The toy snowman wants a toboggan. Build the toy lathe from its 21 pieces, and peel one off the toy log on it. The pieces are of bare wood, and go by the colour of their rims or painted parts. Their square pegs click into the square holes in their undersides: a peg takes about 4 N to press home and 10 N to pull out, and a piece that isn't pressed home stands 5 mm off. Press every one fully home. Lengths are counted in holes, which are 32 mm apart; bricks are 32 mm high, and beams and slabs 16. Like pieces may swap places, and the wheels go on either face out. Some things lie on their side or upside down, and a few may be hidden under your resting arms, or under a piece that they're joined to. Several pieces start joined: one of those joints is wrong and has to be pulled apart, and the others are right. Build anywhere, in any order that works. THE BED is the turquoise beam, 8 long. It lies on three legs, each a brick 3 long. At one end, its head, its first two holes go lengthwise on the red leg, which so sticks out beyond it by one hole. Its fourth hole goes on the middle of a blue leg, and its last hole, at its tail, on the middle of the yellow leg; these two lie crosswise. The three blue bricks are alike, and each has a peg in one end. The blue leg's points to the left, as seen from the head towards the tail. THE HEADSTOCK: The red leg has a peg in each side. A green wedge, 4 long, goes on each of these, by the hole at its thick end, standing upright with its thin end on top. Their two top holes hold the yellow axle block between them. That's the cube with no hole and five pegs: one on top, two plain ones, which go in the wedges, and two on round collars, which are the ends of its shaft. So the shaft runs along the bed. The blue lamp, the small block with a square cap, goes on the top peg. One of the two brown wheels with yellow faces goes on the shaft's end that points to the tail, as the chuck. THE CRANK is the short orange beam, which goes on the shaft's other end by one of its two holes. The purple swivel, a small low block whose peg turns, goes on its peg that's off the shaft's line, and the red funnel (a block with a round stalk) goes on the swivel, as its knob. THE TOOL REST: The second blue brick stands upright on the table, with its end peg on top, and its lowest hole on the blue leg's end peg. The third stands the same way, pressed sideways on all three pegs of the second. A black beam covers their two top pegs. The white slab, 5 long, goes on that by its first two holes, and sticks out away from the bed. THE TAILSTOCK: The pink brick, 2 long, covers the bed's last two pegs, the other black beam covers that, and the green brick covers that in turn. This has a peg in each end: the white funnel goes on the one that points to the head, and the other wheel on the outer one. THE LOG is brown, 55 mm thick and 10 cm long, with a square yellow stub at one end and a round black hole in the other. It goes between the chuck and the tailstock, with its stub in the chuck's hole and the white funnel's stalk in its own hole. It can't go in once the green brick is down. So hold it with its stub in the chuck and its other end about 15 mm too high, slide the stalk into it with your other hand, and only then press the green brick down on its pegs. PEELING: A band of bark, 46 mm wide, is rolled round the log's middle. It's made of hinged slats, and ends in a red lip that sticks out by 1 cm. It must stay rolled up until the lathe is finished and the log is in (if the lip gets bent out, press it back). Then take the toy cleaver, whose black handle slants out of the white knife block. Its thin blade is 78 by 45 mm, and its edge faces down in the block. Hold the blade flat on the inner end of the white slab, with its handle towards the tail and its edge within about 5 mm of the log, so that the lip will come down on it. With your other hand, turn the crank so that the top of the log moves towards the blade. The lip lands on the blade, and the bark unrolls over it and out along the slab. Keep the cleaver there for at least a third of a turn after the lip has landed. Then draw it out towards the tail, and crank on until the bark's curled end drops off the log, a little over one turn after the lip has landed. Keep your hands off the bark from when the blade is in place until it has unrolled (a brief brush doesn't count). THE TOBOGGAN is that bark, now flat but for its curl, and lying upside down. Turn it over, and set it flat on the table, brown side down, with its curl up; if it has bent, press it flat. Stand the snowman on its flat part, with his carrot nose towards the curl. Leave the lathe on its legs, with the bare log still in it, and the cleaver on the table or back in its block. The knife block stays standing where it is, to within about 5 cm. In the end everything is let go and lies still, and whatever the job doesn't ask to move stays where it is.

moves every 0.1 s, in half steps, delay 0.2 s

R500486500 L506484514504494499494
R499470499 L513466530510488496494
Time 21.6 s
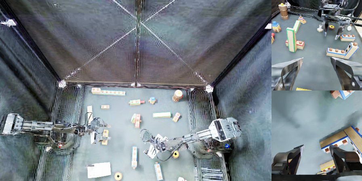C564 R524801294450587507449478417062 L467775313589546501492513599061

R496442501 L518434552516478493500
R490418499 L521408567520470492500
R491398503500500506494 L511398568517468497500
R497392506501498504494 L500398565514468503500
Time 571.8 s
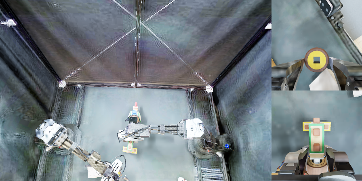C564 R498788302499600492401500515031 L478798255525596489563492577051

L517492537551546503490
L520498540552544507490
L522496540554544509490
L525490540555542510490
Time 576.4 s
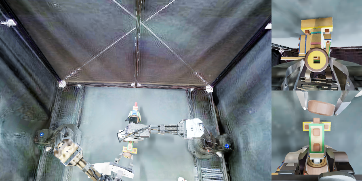C564 R498788302499600492401500515031 L494786282529550581595498468051

L503500511
L504498513499496499490
L504494513
L506496517
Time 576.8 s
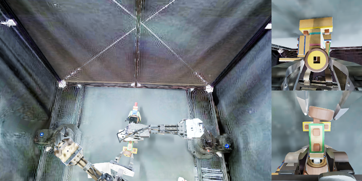C564 R498788302499600492401500515031 L494787284529550582595498468051

L506496523499494499490
L500500500500500500490
L500500500
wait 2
L500500497
L499500493
L500496492
L501494490
L504490490
L506488489499498499490
L504492490
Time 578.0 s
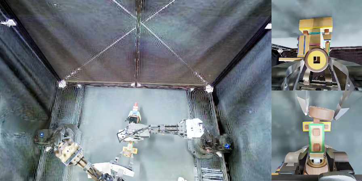C564 R498788302499600492401500515031 L494787284529549582595498468051

L503494492
L503496492
L503496492
L503496492
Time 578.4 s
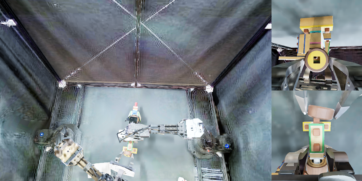C564 R498788302499600492401500515031 L494786283528549582595497469051

L503498492
L501498493
L501500496
L501498496
hold
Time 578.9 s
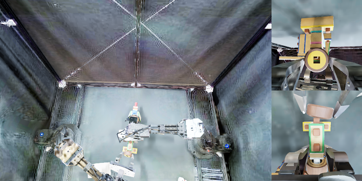C564 R498788302499600492401500515031 L494785283528550582595497470051

L500500503
L501500510
L501500510
L501498516
L501496521501498501490
L501496521
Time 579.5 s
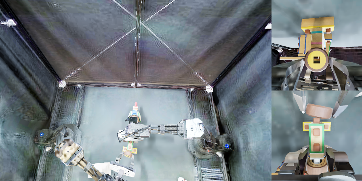C564 R498788302499600492401500515031 L495786283528550582595497469051

L501494521500496500490
L500500500500500500490
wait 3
R503500494 L503500506
R504500490499498499490 L508502509
R506502483 L513502513501498499490
R507502479497496497490 L517502517
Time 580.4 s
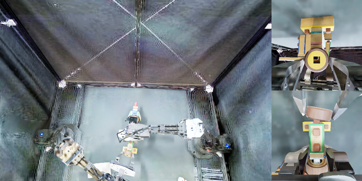C564 R498788302499600492401500515031 L495786284528550582595498469051

R507502473494496497490 L518502521
R509502469496496496490 L520502526503496497490
R507502470494496497490 L520506526
R509504472496496496490 L520510523499496499490
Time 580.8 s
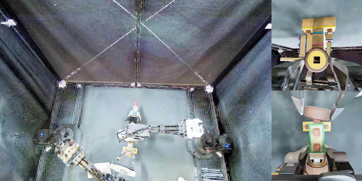C564 R498788302499600492401500514031 L496787283528550582595498468051

R507502470494496497490 L517512517
R507502473494498497490 L520516517496498499490
R506502472494498497490 L518518519500492500490
R506502472494498497490 L518518519506488500490
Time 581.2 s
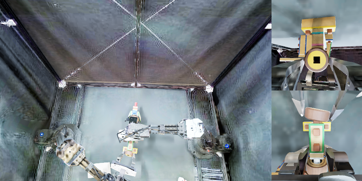C564 R498788302499600492401500514031 L496787284528549583595498469051

R506502472494498497490 L517518520510486499490
R506502472 L517518520511484497490
R506502472 L517518520510484496490
R506502472 L515518521509484497490
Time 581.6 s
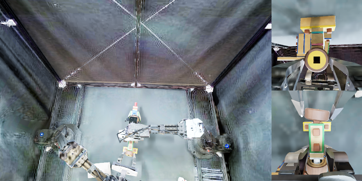C564 R499788302500600492401501513031 L497787284523545587597500475051

R506502472 L515518521510486499490
R506502472 L517520520510486499490
R506502472 L514514523507490499490
R506502472 L511508523504494499490
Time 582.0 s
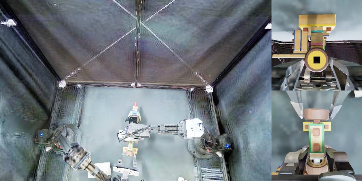C564 R499788302500600492401501513031 L497787284516537591599500483051

R506502472 L508506523
R506502472 L507500524501496499490
R506502472 L504496524
R506502472 L503494525503494497490
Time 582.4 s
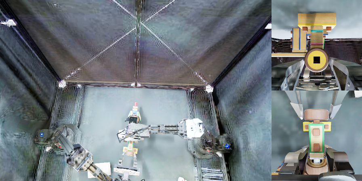C564 R499788302500600492401501513031 L497787285514534593599499486051

R506502472 L503496523
R506502472 L504496524
R506502472 L503496523
R506502472 L503494523
R504502473 L503496523
R506502472 L503496523
R506502472 L503496523
R506502472 L504494524
R506502472 L504496521
R506502472 L503496520
R506502472 L503496520
R506502472 L503494520
R506502472 L503496520
R506502472 L504496518
R506502472 L503496517
R506502472 L503496514
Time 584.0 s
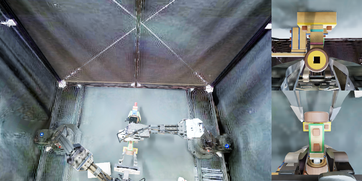C564 R499788302500600492401501514031 L497787286513534593599499486051

R506502472 L503496514
R504502473 L503496514
R506502463493496499490 L507492530
R505498453490496499490 L508490542501496499490
R505498451490496499490 L510490547500494497490
R505498445490494499490 L512488555500490497490
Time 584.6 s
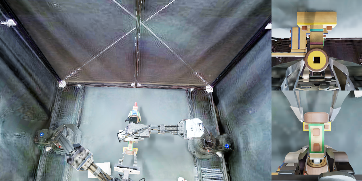C564 R499788302500600492401501514031 L497787286514533593599499486051

R506498441487494499490 L514486562501490499490
R505498436487494499490 L515484567501488499490
R505496434487492499490 L516482571501488496490
R505498428487492499490 L519484576501486496490
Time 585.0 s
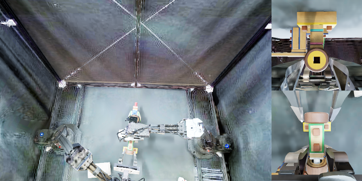C564 R499788302500600491401501515031 L497787286515533593599499485051

R505498428487492499490 L518484575503486497490
R505496428489492500490 L518484575503484497490
R505498428487492499490 L518484575504482496490
R506496427487492499490 L518486575507480496490
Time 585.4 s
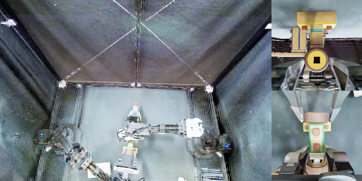C564 R499788302500600490401501515031 L497787286515533593599499484051

R505496428487492499490 L518488575509478497490
R506496424489490500490 L518488572510478496490
R505496422489490500490 L519488571510478496490
R505496422489490500490 L518486572504484496490
R506496424489490500490 L518486572500488497490
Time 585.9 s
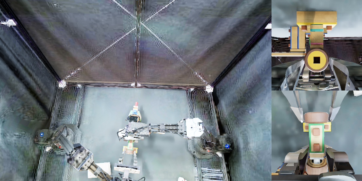C564 R499788303500600490401501515031 L497787287512531594599499487051

R506496424489492500490 L518486572500488497490
R503496424489492500490 L516486571501488496490
R503496424489492500490 L516486571501486496490
R505496422489492500490 L516484571501486496490
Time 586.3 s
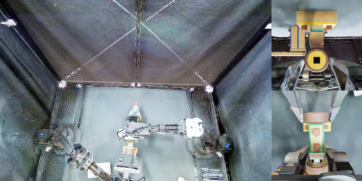C564 R499788303500600490401501515031 L497787287512531594599499487051

R505496422489492500490 L516484571501486496490
R503494424489492500490 L516484571501486496490
R505498422487492499490 L516486571501486496490
R505496422489492500490 L516486571501486496490
R505496422489492500490 L516486571500486497490
R505498445493494499490 L514488554500488497490
R504498465496496499490 L508490540500492497490
R504500482499498499490 L507494527499494499490
R504500490501498499490 L504496518499496499490
R504502501504500499490 L503498511
R504500501 L501498510
R504502507 L500498506499498499490
R504504516504500499490 L500500500
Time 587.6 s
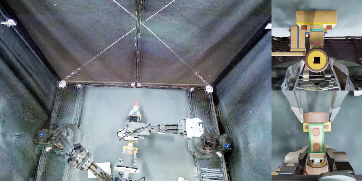C564 R499788303500600491401501515031 L497787287513531594599500487051

R504504521506502497490 L499502496497500500490
R504502524507502499490 L497500491
R503502528507502499490 L496502487499502501490
R504504535507504499490 L494504483
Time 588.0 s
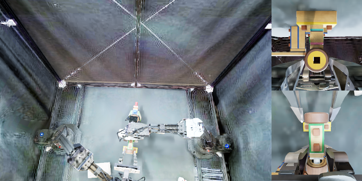C564 R499788303500600491401501515031 L497787287513531594599500487051

R504504538507504499490 L494502480
R504504535507504499490 L494504480
R504504535507504499490 L496504482
R504504538507504499490 L496502482
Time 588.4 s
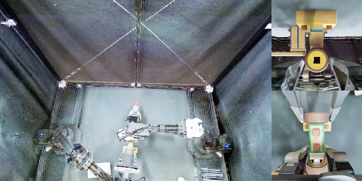C564 R499788303500600492401501514031 L497787287513531594599499487051

R505504537506504497490 L496502482
R504504535504504499490 L496502482
R504504535504504499490 L496502482
R505504537506504497490 L496504482
R505504537506504497490 L494504483
R504502535504504499490 L494502486
R504502535504504499490 L496502484
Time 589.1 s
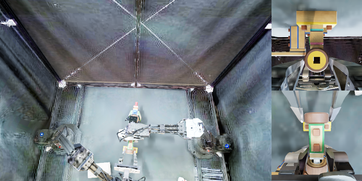C564 R499788303500600492401501514031 L497787287512531594599499488051

R504504535504504499490 L496502484
R504502538506506500490 L497502486
R504504535504506499490 L497502486
R504504527 L496502490
R503500520503502500490 L497500494
R500500511 L500500497500500500490
R500500503500500500490 L500498500
L499500501500500500514
R501500504 L497500500500500500511
R501500504 L500500500500500500509
R500500506 L500500500
